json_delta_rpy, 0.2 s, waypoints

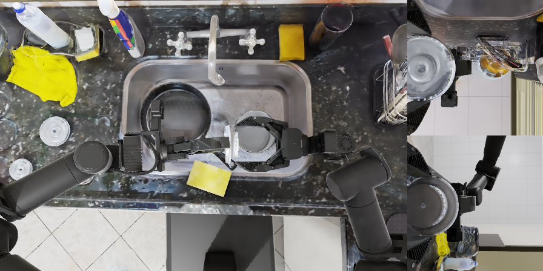R 361 -39 339, 0 100 6, 100 0 0, 85. L 356 -32 339, 10 -100 0, -1 0 100, 93. Camera 291 -3 1017, 13 6 -99, 0 -100 -6

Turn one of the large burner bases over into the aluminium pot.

{"right": {"position": {"x": 0.0, "y": 0.1, "z": -0.2}, "rotation": {"roll": 0.0, "pitch": 0.0, "yaw": -0.1}, "grip": 0.76}, "left": {"position": {"x": -0.2, "y": -0.2, "z": 0.0}, "rotation": {"roll": 0.1, "pitch": 0.2, "yaw": -0.1}, "grip": 0.49}}
